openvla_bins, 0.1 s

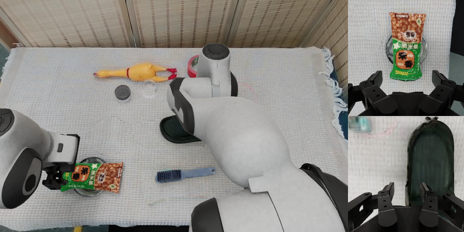R 115 -25 919, 2 43 90, 3 90 -43, 45. L -319 150 728, 0 42 91, -1 91 -42, 85. Camera 893, 0 -42 -91

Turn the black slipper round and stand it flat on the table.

128 129 130 128 129 127 135 128 128 128 128 128 128 255
